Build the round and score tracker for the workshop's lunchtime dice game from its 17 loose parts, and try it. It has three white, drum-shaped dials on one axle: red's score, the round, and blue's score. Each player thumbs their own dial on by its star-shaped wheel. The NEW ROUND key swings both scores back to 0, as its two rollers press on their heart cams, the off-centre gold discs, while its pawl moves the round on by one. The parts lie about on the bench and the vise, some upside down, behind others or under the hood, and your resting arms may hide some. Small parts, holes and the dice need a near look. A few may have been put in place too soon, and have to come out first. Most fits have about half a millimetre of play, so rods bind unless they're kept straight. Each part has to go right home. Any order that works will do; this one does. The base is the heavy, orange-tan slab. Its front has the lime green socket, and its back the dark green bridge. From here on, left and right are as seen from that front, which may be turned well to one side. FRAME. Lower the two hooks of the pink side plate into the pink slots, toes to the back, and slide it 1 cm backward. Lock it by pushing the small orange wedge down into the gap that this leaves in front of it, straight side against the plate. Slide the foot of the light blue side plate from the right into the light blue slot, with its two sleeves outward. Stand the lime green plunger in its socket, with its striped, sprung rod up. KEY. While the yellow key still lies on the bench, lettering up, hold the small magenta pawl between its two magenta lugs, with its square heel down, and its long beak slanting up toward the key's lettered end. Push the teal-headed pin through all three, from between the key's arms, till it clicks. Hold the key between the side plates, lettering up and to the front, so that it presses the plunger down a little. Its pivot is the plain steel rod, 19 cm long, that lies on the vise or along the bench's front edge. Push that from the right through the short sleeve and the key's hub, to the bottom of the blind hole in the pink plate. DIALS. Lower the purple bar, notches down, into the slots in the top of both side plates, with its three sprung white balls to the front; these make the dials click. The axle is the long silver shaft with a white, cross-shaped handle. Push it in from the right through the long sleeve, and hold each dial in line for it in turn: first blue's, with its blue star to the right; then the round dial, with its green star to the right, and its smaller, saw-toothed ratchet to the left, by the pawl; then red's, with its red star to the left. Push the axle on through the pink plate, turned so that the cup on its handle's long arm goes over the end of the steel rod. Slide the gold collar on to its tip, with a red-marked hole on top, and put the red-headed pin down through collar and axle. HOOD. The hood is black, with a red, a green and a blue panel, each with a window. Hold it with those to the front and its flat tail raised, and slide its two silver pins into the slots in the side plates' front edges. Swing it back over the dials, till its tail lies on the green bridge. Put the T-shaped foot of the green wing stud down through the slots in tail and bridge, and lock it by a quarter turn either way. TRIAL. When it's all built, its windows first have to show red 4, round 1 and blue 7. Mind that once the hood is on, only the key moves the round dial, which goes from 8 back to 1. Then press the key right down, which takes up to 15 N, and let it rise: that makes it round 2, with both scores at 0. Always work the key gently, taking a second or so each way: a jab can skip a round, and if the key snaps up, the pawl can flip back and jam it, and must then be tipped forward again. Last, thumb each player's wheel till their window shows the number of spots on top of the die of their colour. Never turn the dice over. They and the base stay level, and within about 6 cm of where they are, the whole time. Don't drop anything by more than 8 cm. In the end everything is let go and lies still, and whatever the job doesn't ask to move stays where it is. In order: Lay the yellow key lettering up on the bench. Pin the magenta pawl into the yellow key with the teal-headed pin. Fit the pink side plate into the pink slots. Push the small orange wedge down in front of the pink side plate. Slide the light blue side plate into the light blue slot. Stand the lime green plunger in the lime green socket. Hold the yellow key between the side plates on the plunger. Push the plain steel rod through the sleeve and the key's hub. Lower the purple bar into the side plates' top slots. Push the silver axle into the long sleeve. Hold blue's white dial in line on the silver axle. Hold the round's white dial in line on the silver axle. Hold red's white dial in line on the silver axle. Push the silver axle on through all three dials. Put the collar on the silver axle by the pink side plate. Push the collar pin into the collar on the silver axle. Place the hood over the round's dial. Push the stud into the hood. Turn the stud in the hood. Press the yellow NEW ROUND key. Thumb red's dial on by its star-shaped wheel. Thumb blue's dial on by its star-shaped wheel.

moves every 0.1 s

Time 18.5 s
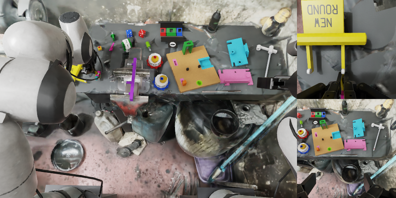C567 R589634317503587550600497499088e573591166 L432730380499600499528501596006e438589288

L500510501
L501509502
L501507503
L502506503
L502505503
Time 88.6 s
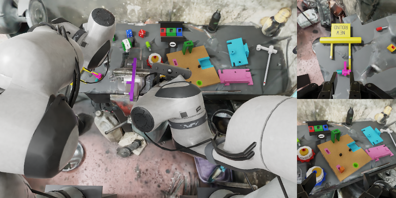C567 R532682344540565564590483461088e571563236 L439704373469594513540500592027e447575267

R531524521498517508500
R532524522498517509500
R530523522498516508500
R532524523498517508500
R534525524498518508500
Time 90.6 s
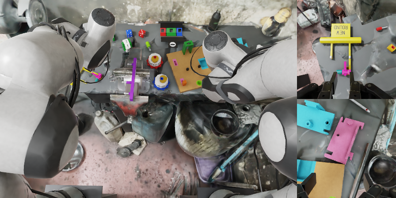C567 R585709365538591518534504406088e568572265 L439704373469594513540500592027e447575267

R535526523496513505500
R535528523496513505500
R533528522496513505500
R530527520496512505500
R523523516496509503500
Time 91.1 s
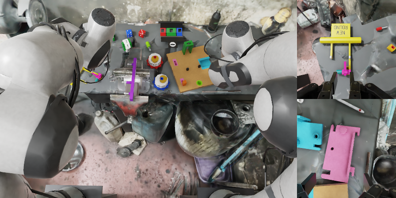C567 R598715371531595509516504401088e570577274 L439704373469594513540500592027e447575267

R519521514495507502500
R515519511495506501500
R513517509495505501500
R512516506495505501500
R510515504494504501500
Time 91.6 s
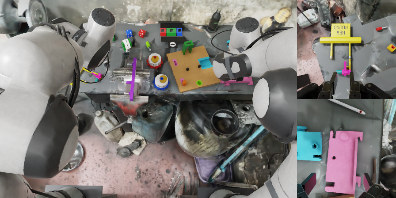C567 R604718375528596507508505400088e573581280 L439704373469594513540500592027e447575267

R509514503494504500500
R508514503494503500500
R508514503494503500500
R507514502494503500500
R505512500494502500500
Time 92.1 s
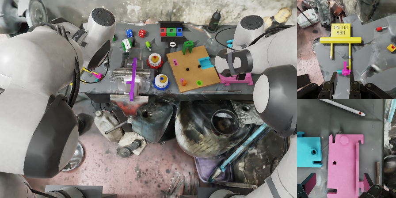C567 R607720377526596505503504400088e574582282 L439704373469594513540500592027e447575267

R503511499495501499500
R501510498495500499500
R500510498495500499500
R499509498495500499500
R500509498495500499500
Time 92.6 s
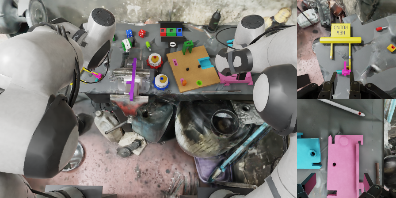C567 R607720377526597503503503400088e575583283 L439704373469594513540500592027e447575267

R500509499496500499500
R500506500497500499500
R500504500
hold
hold
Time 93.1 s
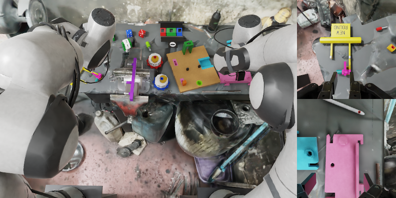C567 R607723377527596500503499400088e574585285 L439704373469594513540500592027e447575267

R500498499
R500498499
R499498499
R499498499
R499498499
R500498498
R500498498
R501498498
R501498498
R501498498
R500498498
R500498498
R499499498
R500500498
R500500498
hold
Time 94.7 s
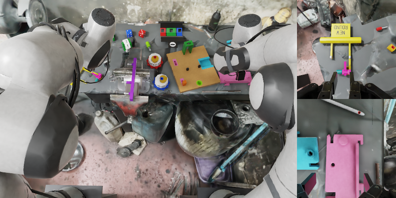C567 R607722377527596500503499400088e574585284 L439704373469594513540500592027e447575267

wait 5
R500503501
R501506500
R502508501
R503510501
R503511503
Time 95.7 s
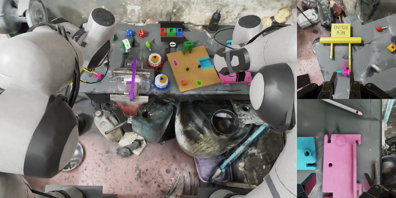C567 R607723375527596499502498400088e574585284 L439704373469594513540500592027e447575267

R504513504
R504514505
R505516506
R505517507
R505517508
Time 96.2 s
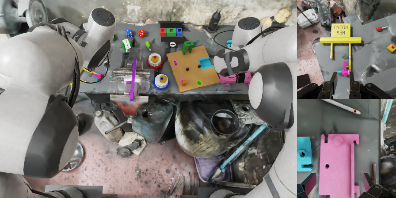C567 R608725374527596498502497400088e574585285 L439704373469594513540500592027e447575267

R505517509
R505517509
R506517510
R506518510
R506518510
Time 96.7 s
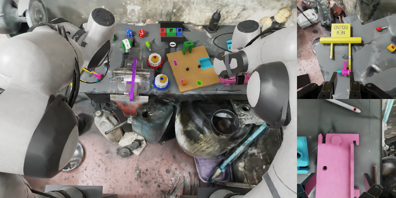C567 R609728374527596498502497400088e574587287 L439704373469594513540500592027e447575267

R506518511
R506518511
R506518512
R505515512
R504512513
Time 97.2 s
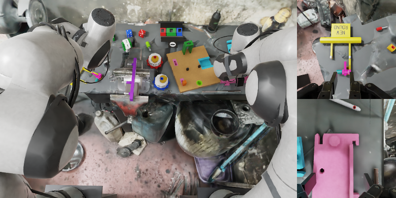C567 R610731373527596498502497400088e575588288 L439704373469594513540500592027e447575267

R504510513
R503509513
R503509513
R503509513
R503509511
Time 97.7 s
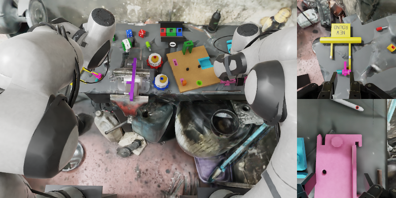C567 R610732375527596499502499400088e575589289 L439704373469594513540500592027e447575267

R502507508
R500505505
R498501502
R498499500
R498498499
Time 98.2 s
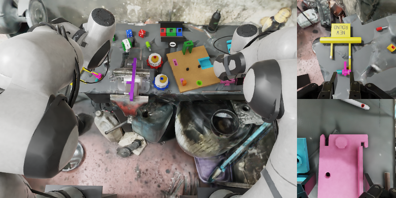C567 R611734377527596500503500400088e575591291 L439704373469594513540500592027e447575267

R499498498
R500498498
R500498498
R500498498
R500498498
R499498498
R499498498
R499498498
R499498498
R499498498
R500498497
R500499497
R500500497
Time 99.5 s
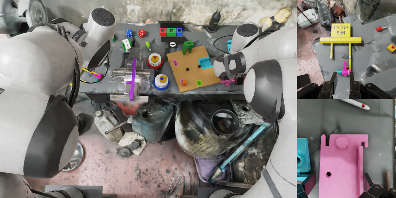C567 R610733377527596500503500400088e575591290 L439704373469594513540500592027e447575267

R500500497
R500500498
R500500498
hold
hold
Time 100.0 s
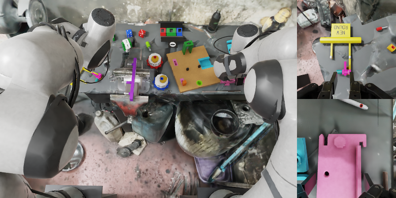C567 R610734376526596500503499400088e575591290 L439704373469594513540500592027e447575267

hold
hold
R500500500500500500460
R500500500500500500460
R500500500500500500460
R500500500500500500460
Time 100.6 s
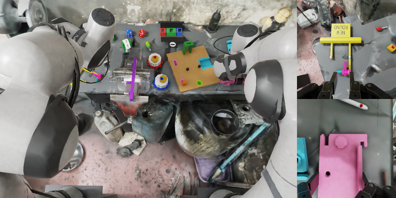C567 R610733376526596500503499400077e575591290 L439704373469594513540500592027e447575267

R500500500500500500460
R500500500500500500460
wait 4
R500496501
R500492501
R500482501
R500472501
R500464499
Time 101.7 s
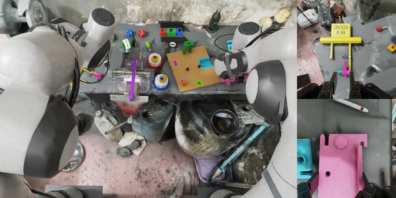C567 R610730377526596501503500400077e575589288 L439704373469594513540500592027e447575267

R500460498
R500470496
R500481496
R500492496
R500498496
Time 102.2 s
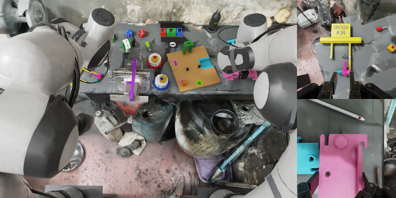C567 R610721377526597501503500400077e576584284 L439704373469594513540500592027e447575267

R500500497
hold
hold
hold
R501498501
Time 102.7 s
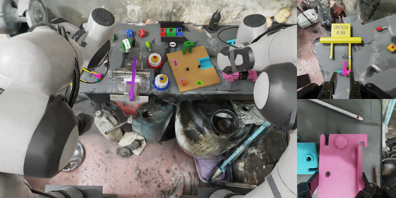C567 R610721376526597500502500400077e576584284 L439704373469594513540500592027e447575267

R501498502
R500499502
R500499502
hold
R501500502
R501500502
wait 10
L501480499498500494500
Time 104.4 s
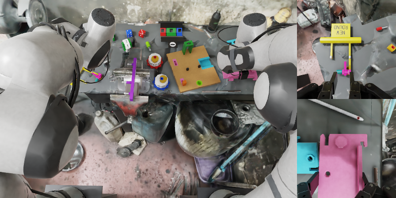C567 R610721376526596500503499400077e576584284 L439704373469594513540500592027e445574266

L501460500495500488500
L501441499493500482500
L502429500492499479500
L503425500492500478500
L505427499491500479500
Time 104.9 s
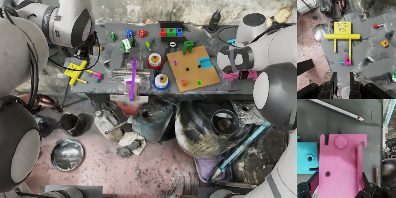C567 R610721376526596500503499400077e576584284 L438683373490599505539500592027e435569260

L507451500494501485500
L507475502496500492500
L508495502498500497500
L509505502
L507507503
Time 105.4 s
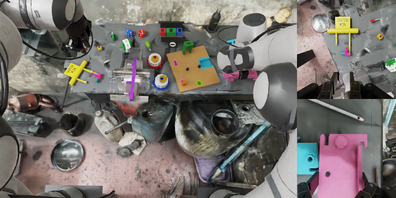C567 R610721377526596500503499400077e576584284 L439673372500600502540498592027e430567257

L505507504
L502506505
L500504505
L499501505
L499499504
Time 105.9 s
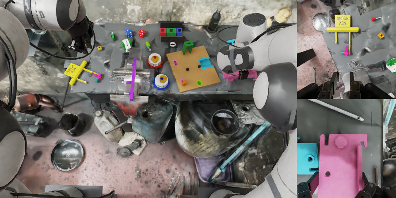C567 R610721377526596500503499400077e576584284 L440675372500600501539500592027e432568259

L499498502
L500498500
hold
hold
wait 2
R487493499501495499490
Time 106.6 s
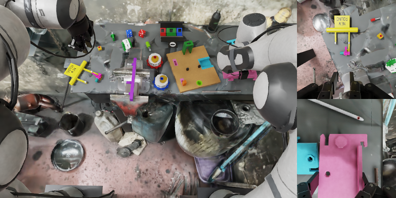C567 R610721377527596500503499400077e575584284 L440674373500600501539500592027e432568259

R474485498502490498490
R469483497502489499490
R462477494503488499490
R460473491504486500490
R457471489504485500490
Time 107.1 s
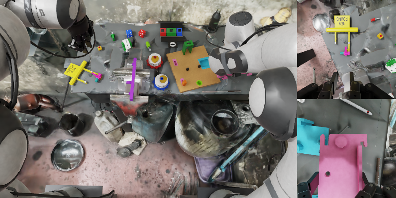C567 R599716378530595505518500402077e572581280 L440674373500600501539500592027e432568259

R468477488504489501490
R467477487504488501490
R465477488504487500490
R459475488504485500490
R466480489504488501490
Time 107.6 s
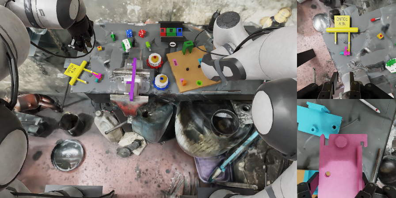C567 R587709377531594513533502406077e569576273 L440674373500600501539500592027e432568259

R464479489504488501490
R463478489504486501490
R458475489504484501490
R466480489503488502490
R465478488503487501490
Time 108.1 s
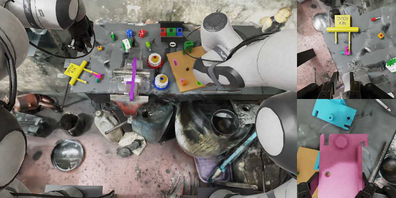C567 R574702376531593520547504412077e567572267 L440674372500600500539500592027e432568259

R464477489503485501490
R459475489503483500490
R467480489503486501490
R466479489503485501490
R465478488502484500490
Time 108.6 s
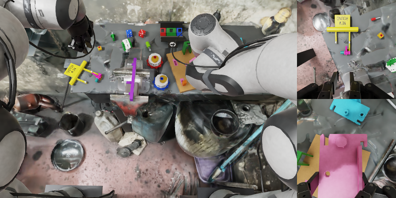C567 R561696375529592527559506419077e567570261 L440674372500600500539500592027e431568259

R460475489503482500490
R468479490502485500490
R467478489502485500490
R466478489502483499490
R461475488502482499490
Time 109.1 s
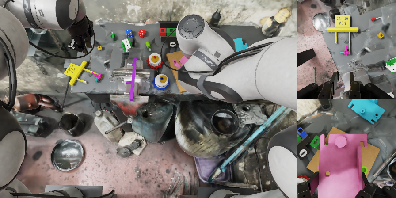C567 R548689374526590535571507430077e566568257 L440674372500600500539500592027e431568259

R469480489502485500490
R468479488502485499490
R467478488502484499490
R462475488502482498490
R470480489501485499490
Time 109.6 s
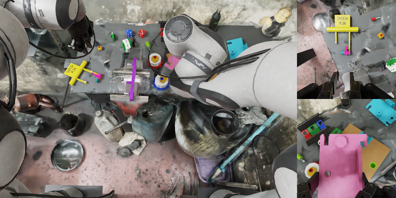C567 R535682373521589541582507443077e566566252 L440674372500600500539500592027e431568259

R469479490502484498490
R468477490502484498490
R462475490502482498490
R470479492502485498490
R468477493502485498490
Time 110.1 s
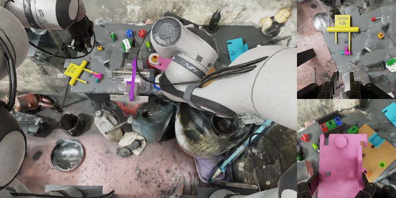C567 R522676371516587546590507457077e565565249 L440674372500600500539500592027e431568259

R466476494502484498490
R463475495502483497490
R469479495502485498490
R473481495501487498490
R477483495501488498490
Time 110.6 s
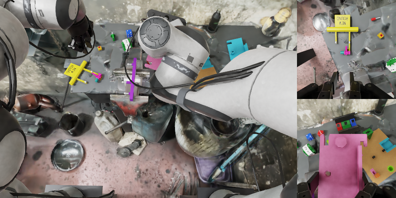C567 R511669370510586551596506471077e565565247 L440674372500600500539500592027e431568259

R479484495501489498490
R481485495501490499490
R484486495500491499490
R486488495500492499490
R488489495500493499490
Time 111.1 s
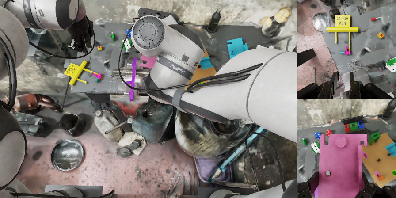C567 R505666370508585553598504479077e564565247 L440674372500600500539500592027e431568259

R488490495500494500490
R488490495500494500490
R488490495500493500490
R491491495500494500490
R493492495499495500490
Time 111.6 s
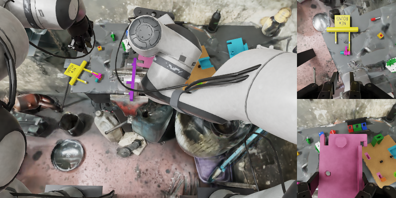C567 R502665369506584554598504482077e564565246 L440674373500600501539499592027e431568259

R495494496499496500490
R496494496499496500490
R496495495499497500490
R496495495499497500490
R497495496
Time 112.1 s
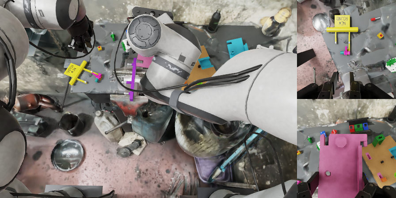C567 R501664369505584554599504485077e564565246 L440674373500600501540499592027e431568259

R499496497
R502498498
R503500499
R503502499
R503503499
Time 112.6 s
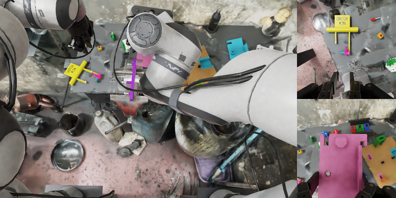C567 R501662369504584554599504486077e564565245 L440674373500600501540499592027e431568259

R502502498
R501502498
hold
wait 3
L506498501494496497500
L513496502489491493500
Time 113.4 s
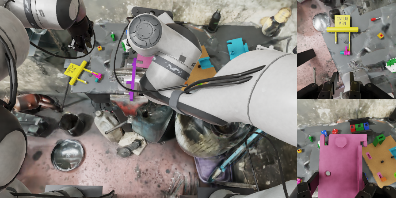C567 R501663368505585553599503486077e564565245 L441674372501600499538500592027e432568260

L519493504484487490500
L522491507481485489500
L523491509480485489500
L525492510479485488500
L527492511479485488500
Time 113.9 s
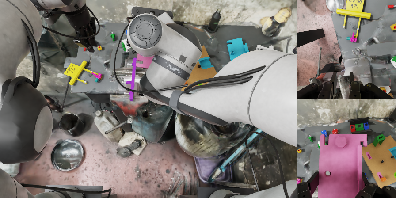C567 R501663368505585553599503486077e564565245 L447672372515597480522516596027e437574270

L528492511479485487500
L528491511479485487500
L528490511479485487500
L528488511479486487500
L528487511480486486500
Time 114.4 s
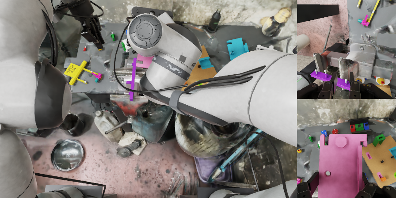C567 R501663368505585553599503486077e564565245 L455670374533587463507537593027e438584284

L528487511480486486500
L527487510480486486500
L527486510480486486500
L526485509480487486500
L526484509480487485500
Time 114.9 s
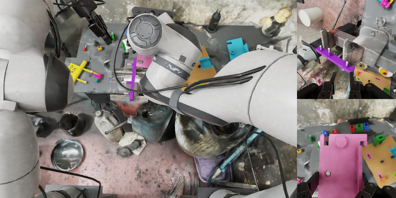C567 R501663368505585553599504486077e564565245 L464668376553571453496557582027e434595295

L525483508480487485500
L525482508480487485500
L524482508480487485500
L524480507480487485500
L524480506480487485500
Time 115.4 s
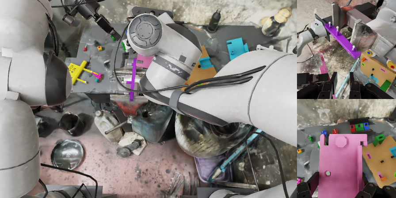C567 R501663368505585553599504485077e564565245 L473666379571551451491576565027e429603300

L523479506480487484500
L523478505480487484500
L516480502486491487500
L514480501487492487500
L513479501487492488500
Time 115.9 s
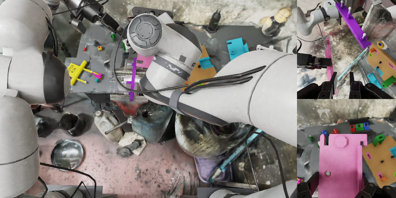C567 R501663368505585553599504485077e564565245 L480663381582534454491587548027e427606302

L513479502487491488500
L510481501491493489500
L509482502492493490500
L509482503492493490500
L510481504492492490500
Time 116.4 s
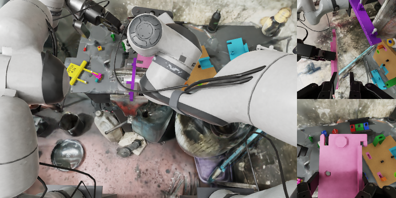C567 R501663368505585553599504485077e564565245 L483662381587523457494593537027e427606302

L511481504491491490500
L510481504493492491500
L507481503495494492500
L504481502497495494500
L502480502498496495500
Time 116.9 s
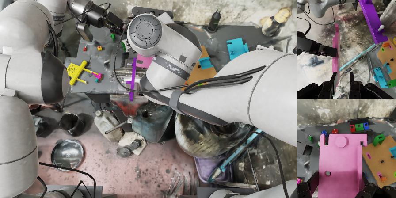C567 R501663368505585553599504486077e564565245 L486662382590516460497595531027e426606302

L501480502499496495500
L501481502499497495500
L501485502500497496500
L501491501500498497500
L501496500
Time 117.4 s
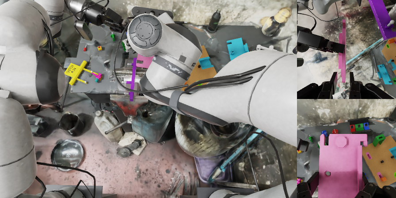C567 R501663368505584553599504486077e564565245 L486657382592512462500595530027e425603301

hold
hold
hold
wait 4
L505502499
L512502496
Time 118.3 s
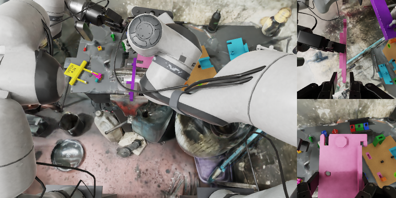C567 R501663368505584553599504486077e564565245 L487657382592511463500596529027e426603301

L517503494
L521503491
L523503490
L523502489
L522501489
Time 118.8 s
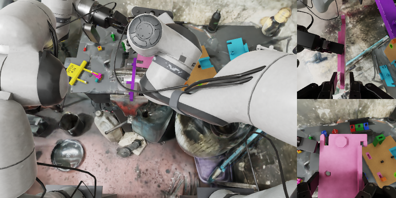C567 R501663368505584553599504486077e564565245 L494658380592511462500596530027e428602300

L521501489
L520501489
L520502489
L520502489
L518501489
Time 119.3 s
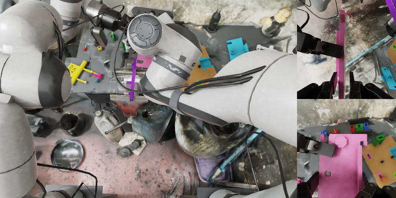C567 R501663368505584553599504486077e564565245 L501659377592511462500596529027e431599298

L515501491
L512500492
L510500493
L508500494
L509501494
